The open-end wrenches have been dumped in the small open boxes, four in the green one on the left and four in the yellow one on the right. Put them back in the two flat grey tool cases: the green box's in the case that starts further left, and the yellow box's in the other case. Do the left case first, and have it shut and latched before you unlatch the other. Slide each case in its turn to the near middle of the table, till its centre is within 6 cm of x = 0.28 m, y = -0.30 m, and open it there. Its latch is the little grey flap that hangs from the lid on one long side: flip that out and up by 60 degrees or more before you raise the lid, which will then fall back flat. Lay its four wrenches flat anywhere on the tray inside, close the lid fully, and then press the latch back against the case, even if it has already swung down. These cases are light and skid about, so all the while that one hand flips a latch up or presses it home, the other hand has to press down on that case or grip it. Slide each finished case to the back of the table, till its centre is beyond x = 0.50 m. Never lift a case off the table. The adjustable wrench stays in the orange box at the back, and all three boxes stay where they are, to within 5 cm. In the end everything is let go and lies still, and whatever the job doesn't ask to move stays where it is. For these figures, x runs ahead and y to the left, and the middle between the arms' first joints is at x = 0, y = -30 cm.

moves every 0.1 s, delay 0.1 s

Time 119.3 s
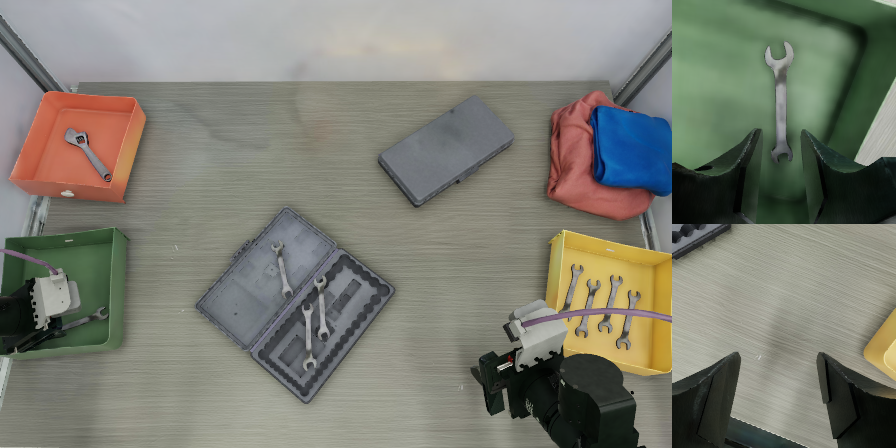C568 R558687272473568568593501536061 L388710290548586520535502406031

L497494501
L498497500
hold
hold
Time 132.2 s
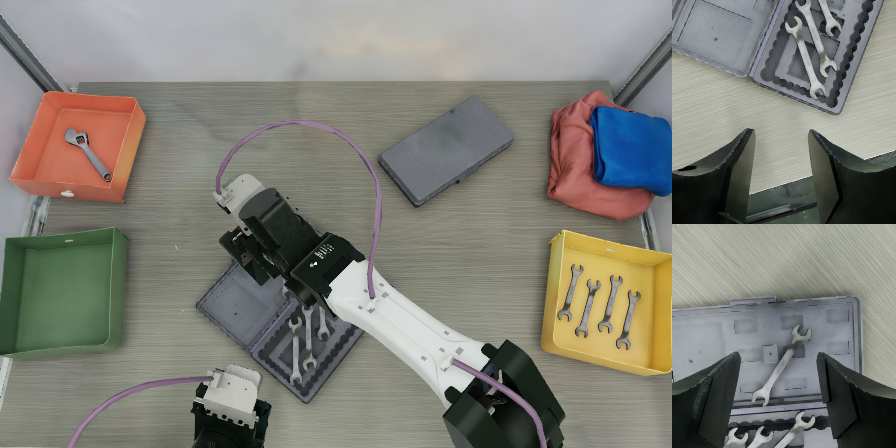C568 R466699321450573546568500574061 L470688260524559577596499471044

R478506499498494498500 L500496502
R489498495498495499500 L500498501
R495497493498496499500
R496497493499497500500
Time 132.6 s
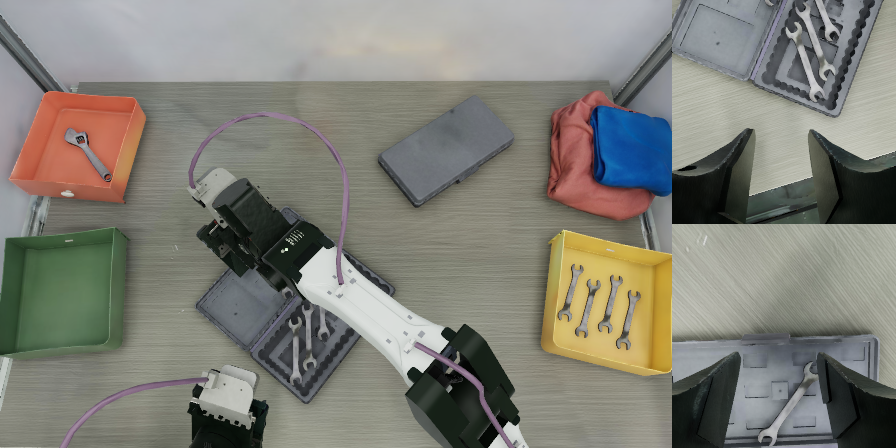C568 R462701322450574544566500575061 L470688260525558578596498471044

R495497494499497500500
R495498494499497500500
R495498494
R496498496
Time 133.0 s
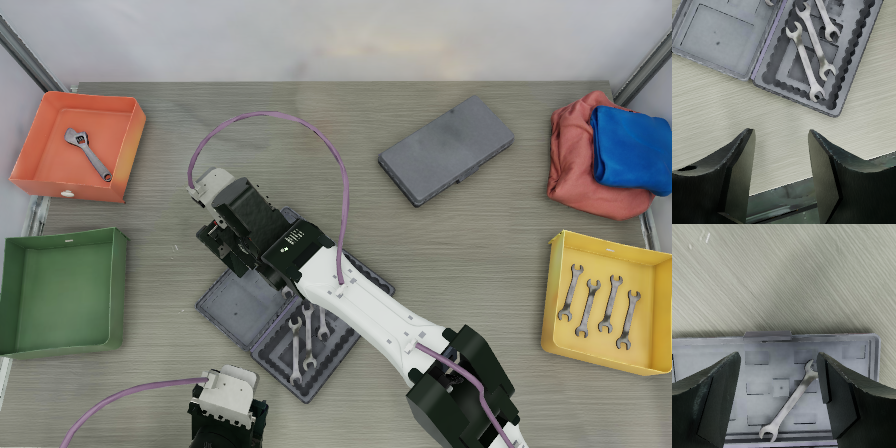C568 R461700322449574543565500576061 L470688260525558578596498471044

R497501497
R500502499
R501502501
hold
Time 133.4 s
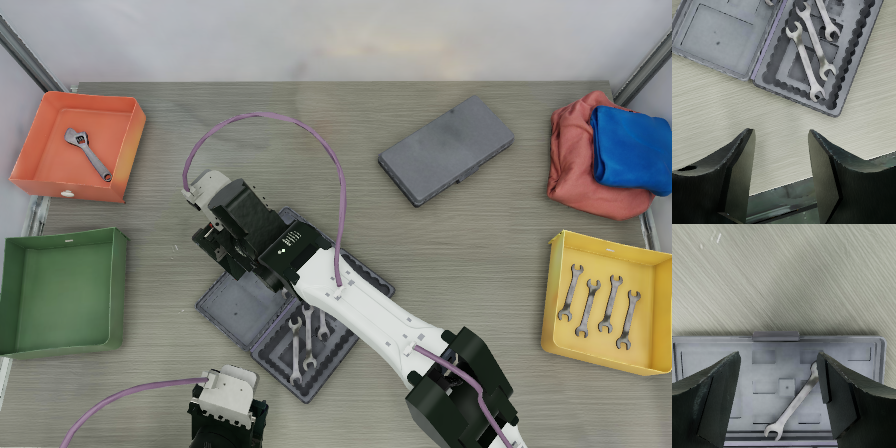C568 R460700321448575542563501577061 L470688260525558578596498471044

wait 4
R505502501499506499500
R510504500497512498500
R520509497493522496491
R528513493490531495491
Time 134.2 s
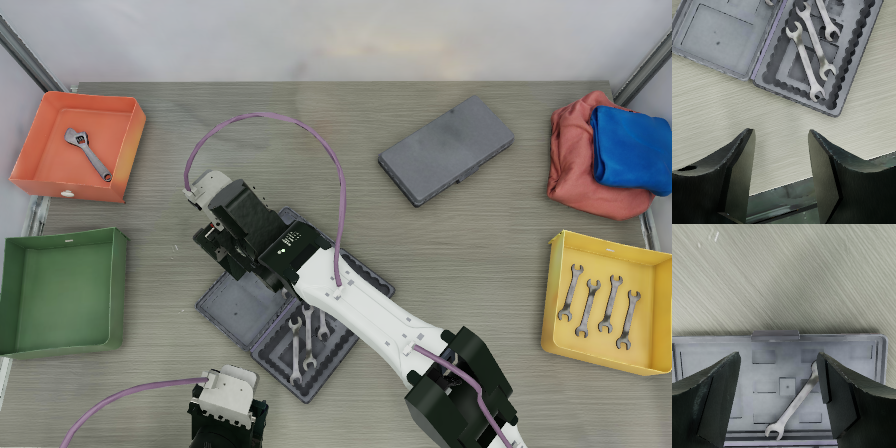C568 R462701321451576543567502574059 L470688260525558578596498471044

R535516490487538493486
R539518486486542492492
R540518485486542491489
R538516486488540491494
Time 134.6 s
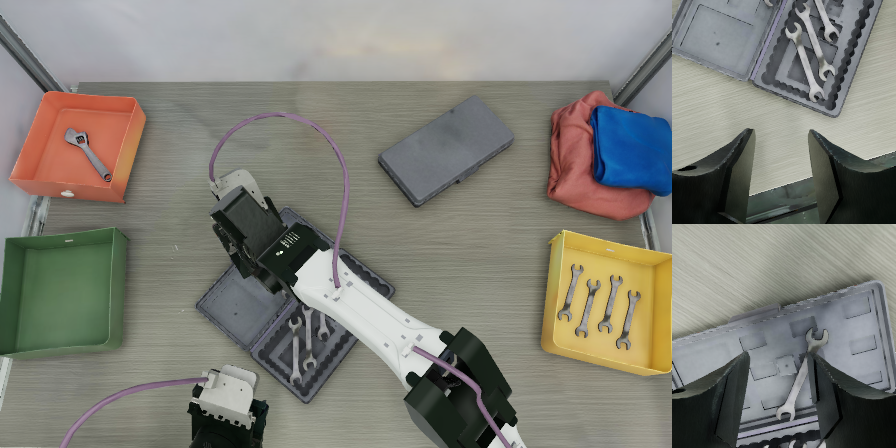C568 R470705318470584546588505548044 L470687260525558578596498471044

R529511491491532493493
R521509494494524494500
R515506496497516495500
R512504497499510496500
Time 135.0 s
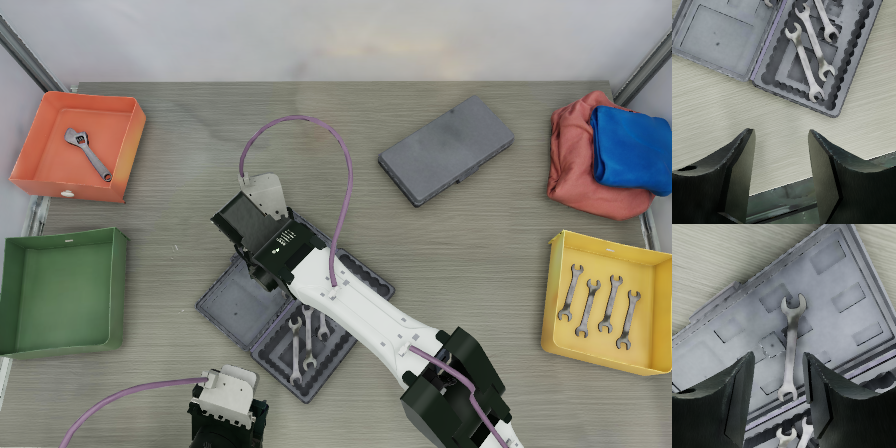C568 R474708316484588544597505525038 L470687260525558578596498471044

R510502498500507496500
R508501499500505497500
R508501499501504497500
R506500499501503498500
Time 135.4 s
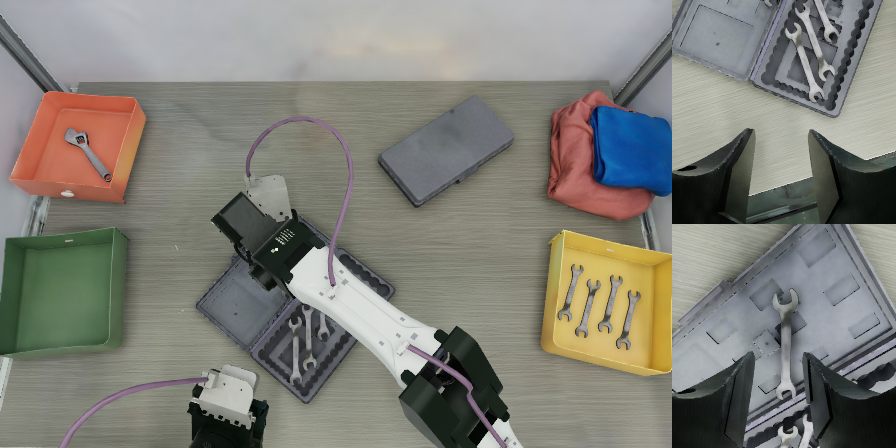C568 R476708315487589544598504521038 L470687260525558578596498471044

R504500499
R503501498
R502501498
R502500498
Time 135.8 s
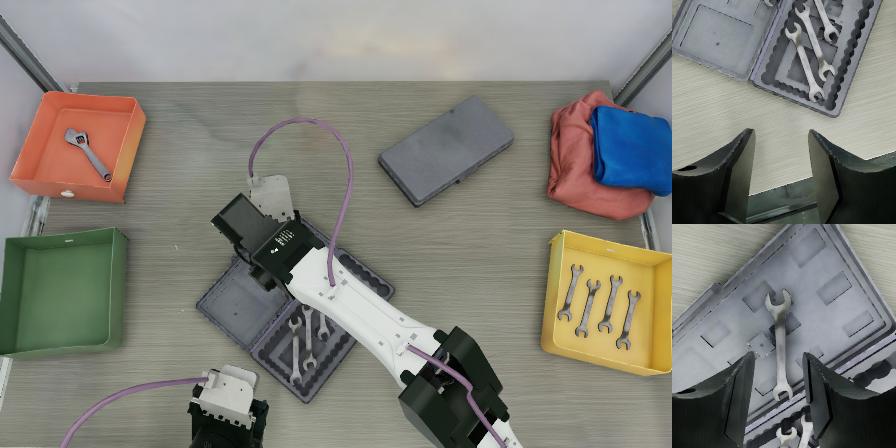C568 R477709315490589545598502519038 L470687260525558578596498471044

R500498499
R500497500
R499495501
R498494501
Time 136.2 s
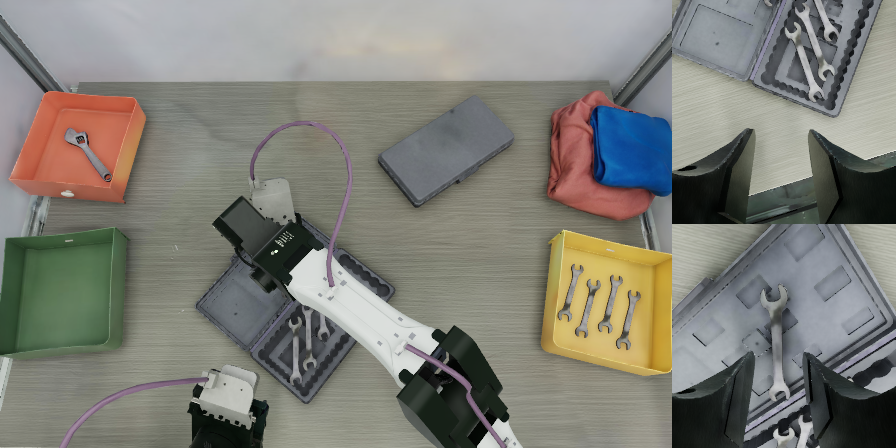C568 R477710315491589544598501519038 L470687260525558578596498471044

R498493501
R498493501
R497497501501500501500
R497500501500500500500
R496507500499499499500
R495515499
R495517500498499498500
R495520500
R496521501
R498522501498500497500
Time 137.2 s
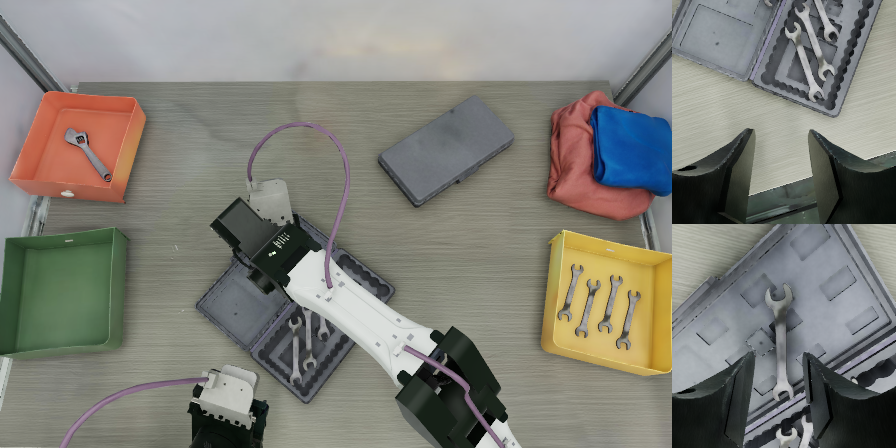C568 R476710314490589544598501520038 L470687260525558578596498471044

R498521501498500497500
R498520501498500498500
R498518501
R499516501
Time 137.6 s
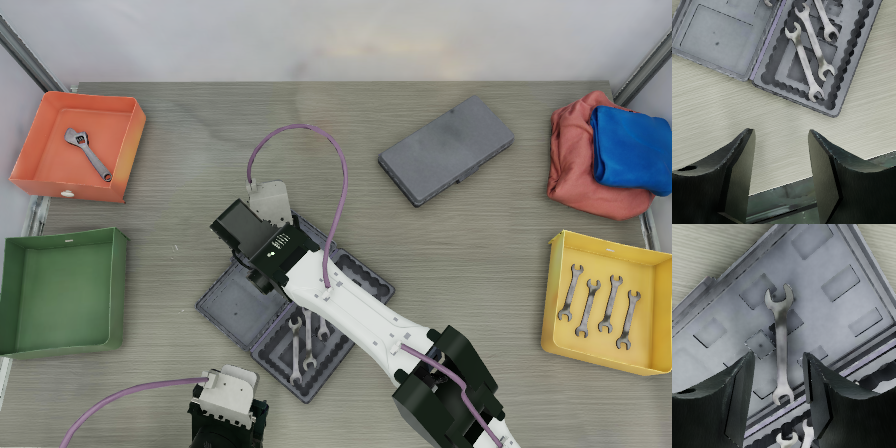C568 R476711314491590544598501520038 L470687260525558578596498471044

R499516501
R499515501
R499511501
R499504501
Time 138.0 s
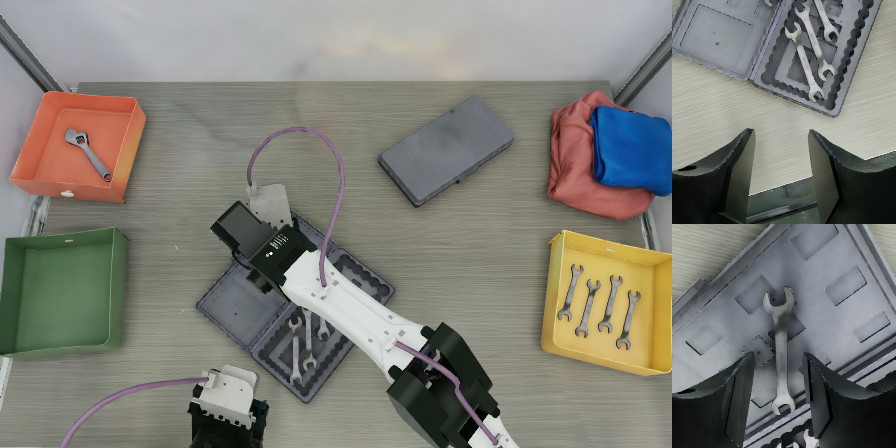C568 R476715314492590542598499520038 L470687260525558578596498471044

hold
hold
hold
R500501500500500500469
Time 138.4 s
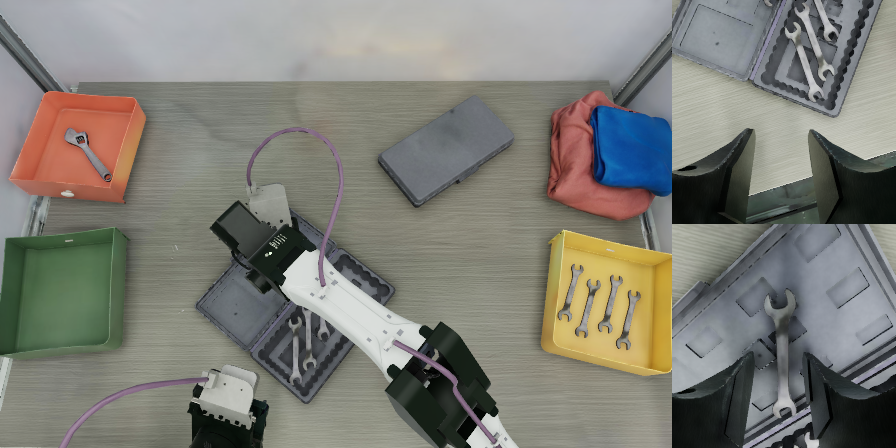C568 R476715315492590543598500520038 L470687260525558578596498471044

R500501499500500500469
R500501499500500500479
R500501499500500500487
R500501499500500500487
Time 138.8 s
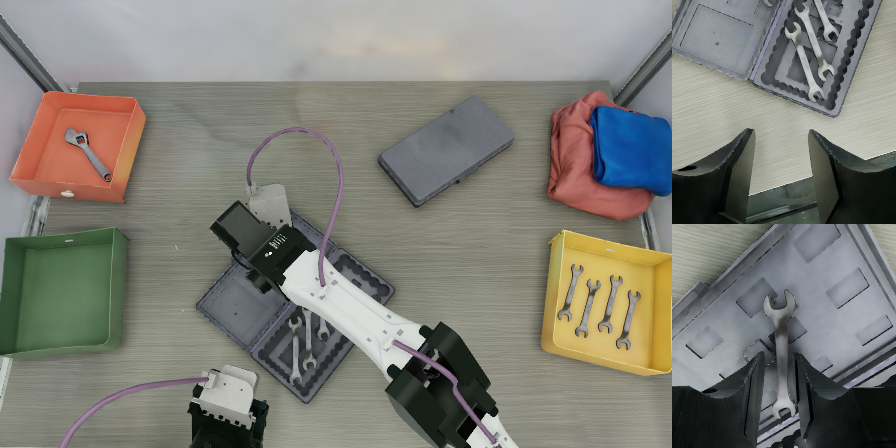C568 R476715315492590543598500520021 L470687260525558578596498471044

R500501499500500500487
R500495499
R500489499501500501490
R500475500503500504490
R499461502506500506490
R513457499508500507490
R527454497510501508490
R544455494512502508490
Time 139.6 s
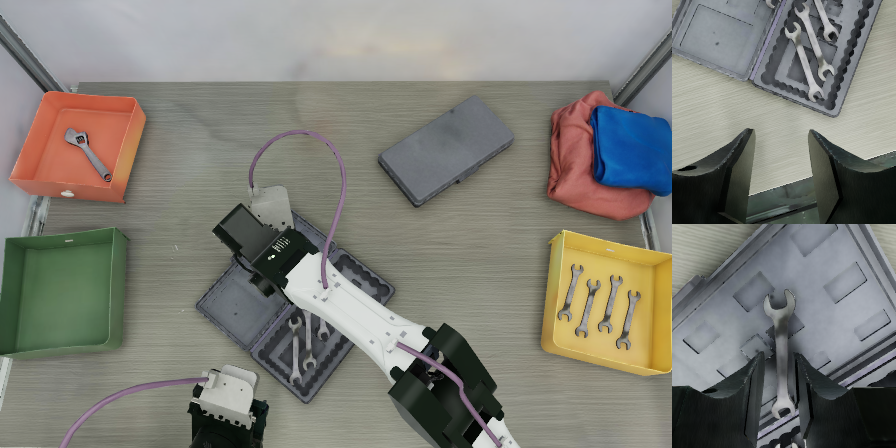C568 R480715311492590543598500520021 L470687260525558578596498471044

R551457497514502509490
R557465500514503508490
R560473502514504506490
R548478504512504505490
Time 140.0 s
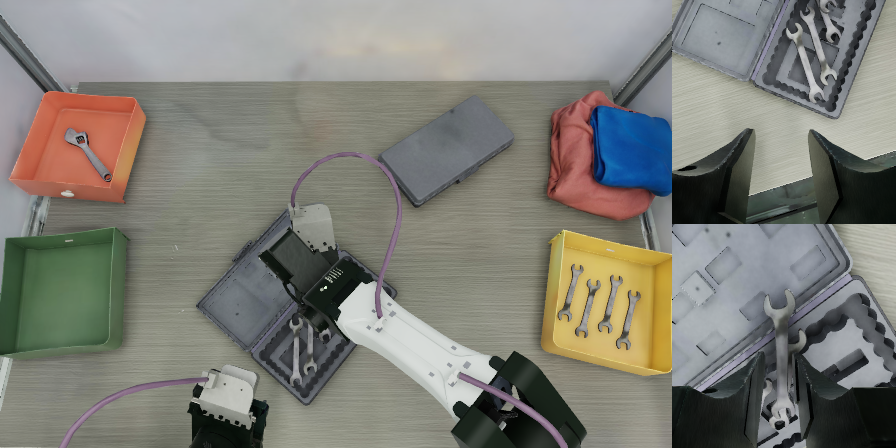C568 R497709304490587548598502518021 L470687260525558578596498471044

R536481504510502503490
R517480508508501504490
R508481509507500503490
R505482509506500503490
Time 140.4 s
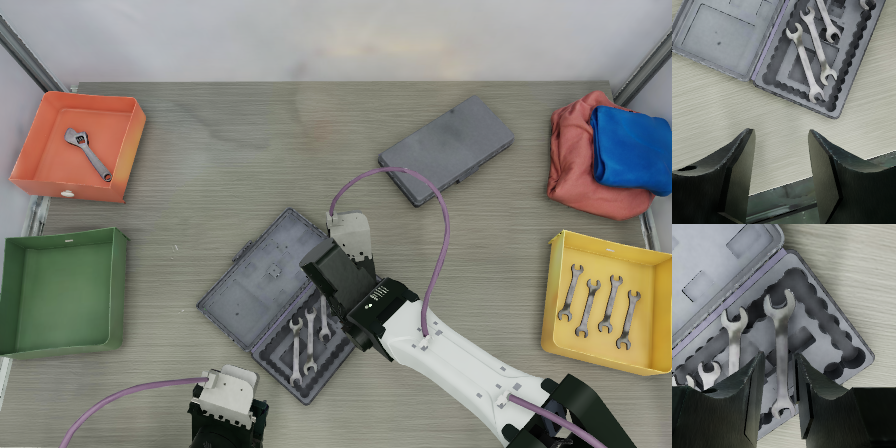C568 R505709303489585552599502517021 L470687260525558578596498471044

R505483508505501502490
R507483507505501502490
R507483506504501502490
R506484506504501502490
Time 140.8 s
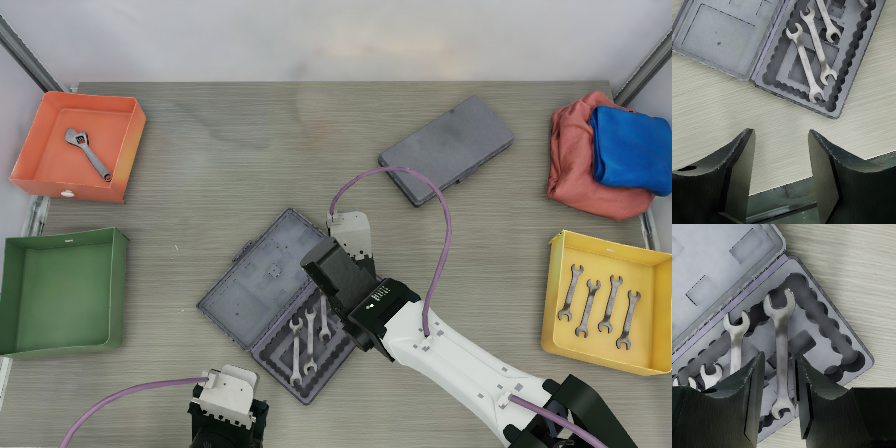C568 R505708303488584553599503517021 L470687260525558578596498471044

R504488505503501501490
R502496502
R501503499
R500505498
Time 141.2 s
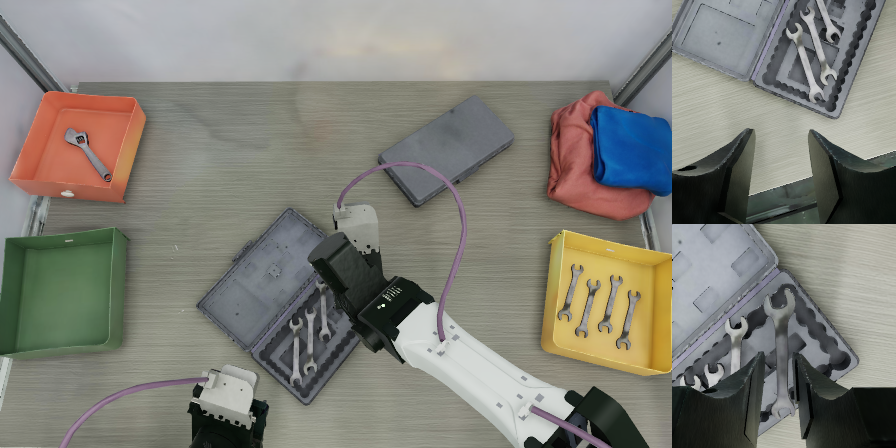C568 R506703305488582556599504516021 L470687260525558578596498471044

R500504498
R500504499
R500504499
R500504499
R500504499
R500504499
R500504499
R500504499
R500507497498499498490
R501511496497499497490
R500517495495499495490
R500520495494499494490
R500519496495499496490
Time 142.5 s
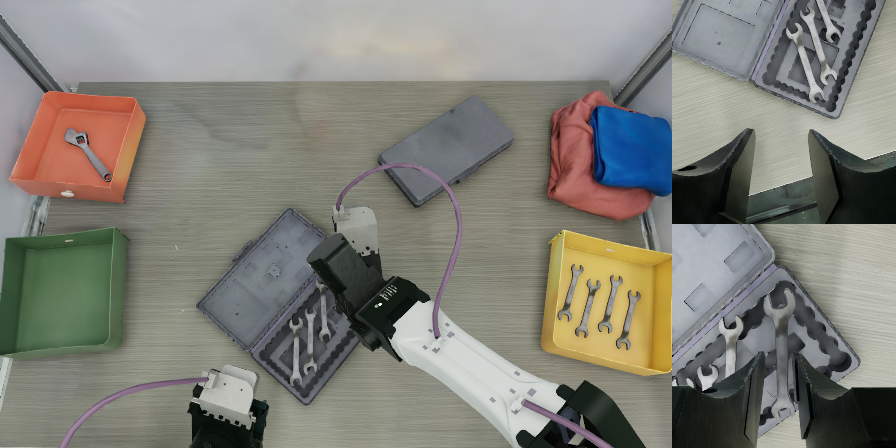C568 R507708304491584553599501516021 L470687260525558578596498471044

R498513499498499498490
R495504502
R495502502501499501490
R496502501
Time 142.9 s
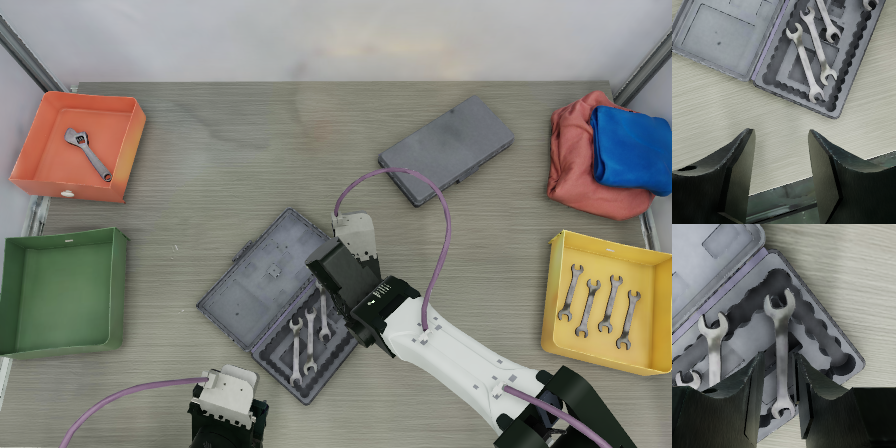C568 R508712303493586551599499516021 L470687260525558578596498471044

R496502501
R497501500
R497501500
R497501500
R497501500
R497501500
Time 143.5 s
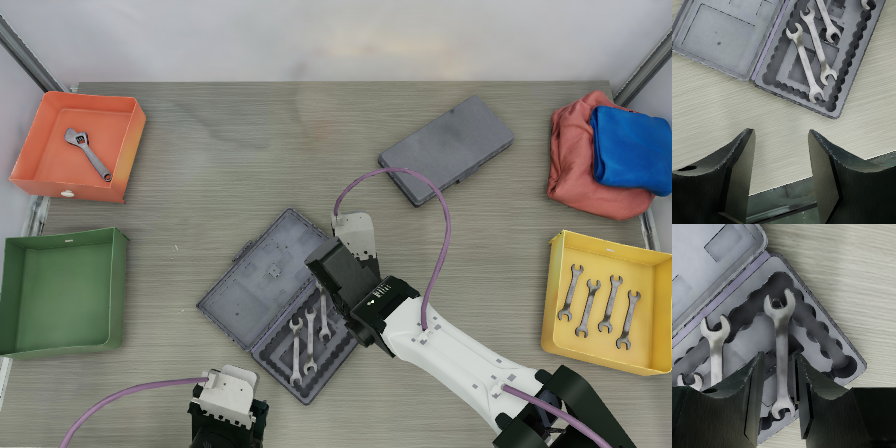C568 R508712304492585551599499516021 L470687260525558578596498471044

R498501500
R498501499
R498500499
R498500499
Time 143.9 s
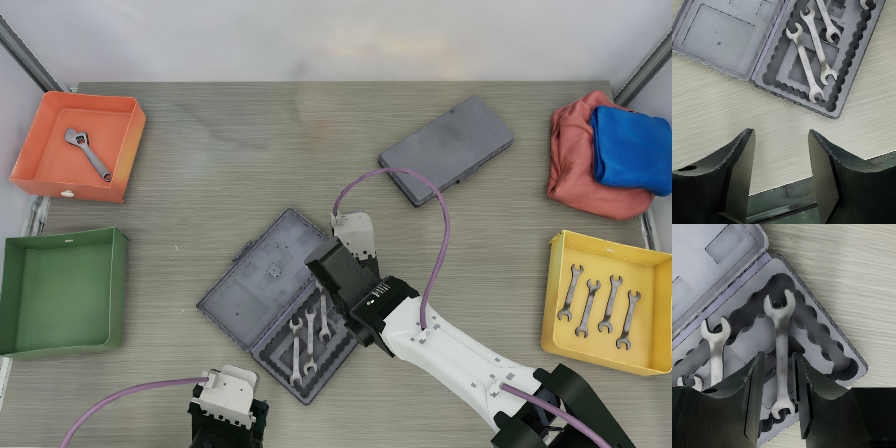C568 R507712304492585552599499516021 L470687260525558578596498471044

hold
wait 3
R500500500500500500514
R500500500499500500511
R500500500500500500510
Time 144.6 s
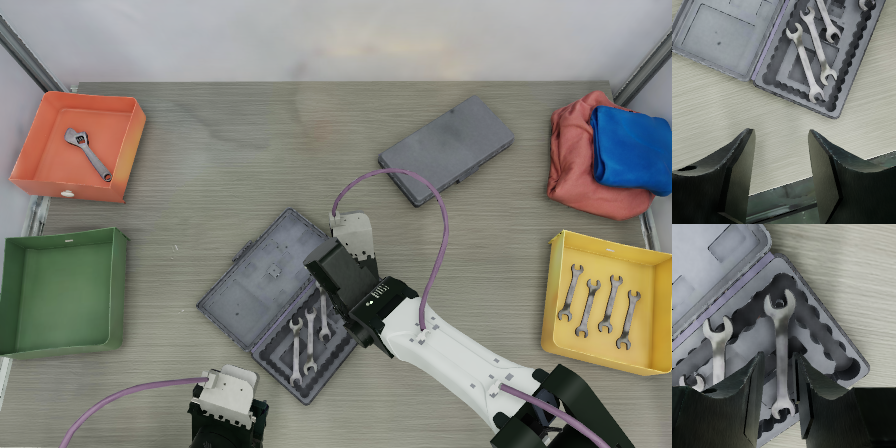C568 R507712304492585552599499517032 L470687260525558578596498471044

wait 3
R500496500
R500492500501501501500
R499483499502501503500
R498475498503502504500
R486476495502504503500
R474477492501507503500
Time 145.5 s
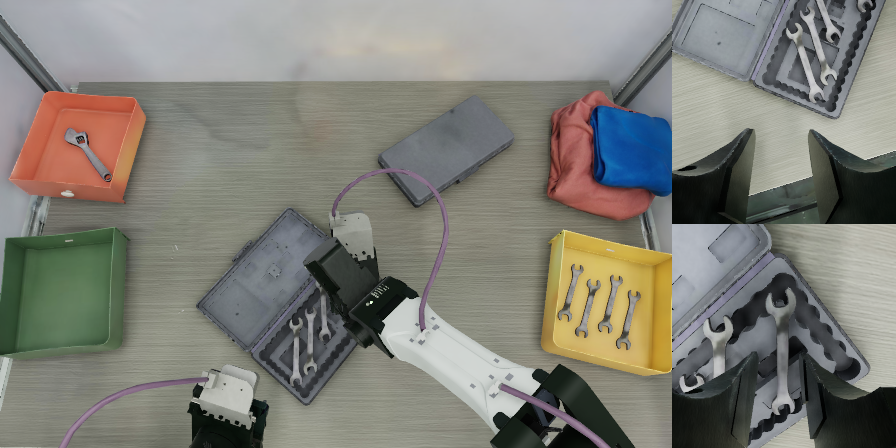C568 R507712303492585551599500516032 L470687260525558578596498471044

R464479492501508503500
R460485495501509502500
R473496496499508500500
R485502497498507498500
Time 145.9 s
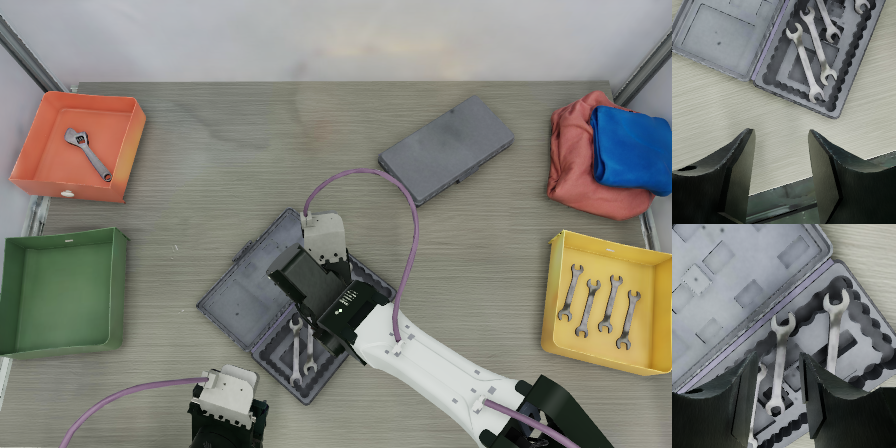C568 R492707301489584554599504514032 L470687260525558578596498471044

R498500499499506498500
R502494502500506499500
R503492503501505499500
R502492503501504500500
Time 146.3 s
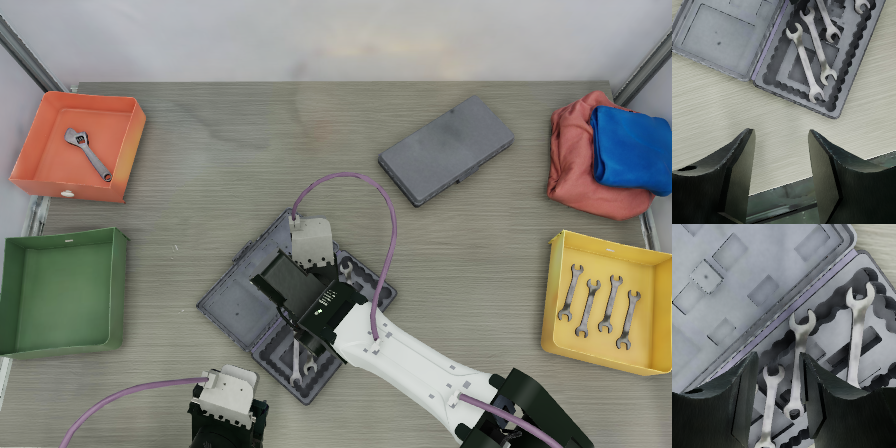C568 R491709300492585552599503512032 L470687260525558578596498471044

R502492503501503500500
R502493503501503500500
R502493503
R501494503
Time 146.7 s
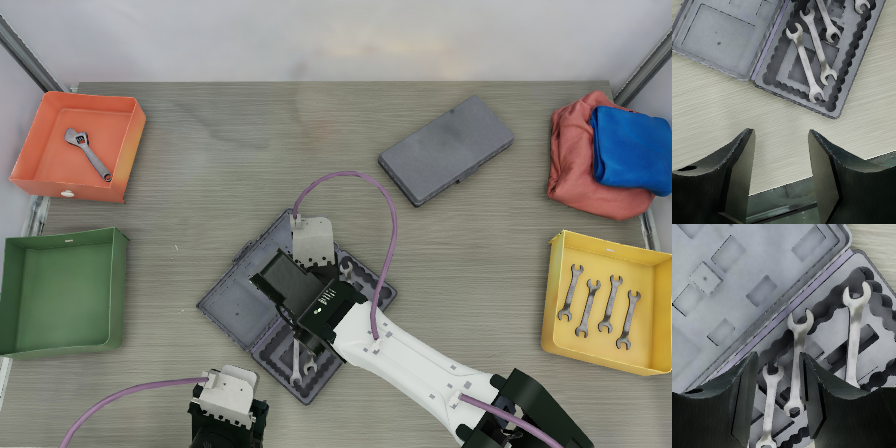C568 R491708301493585552599503510032 L470687260525558578596498471044

R501497501
R501498500
hold
hold
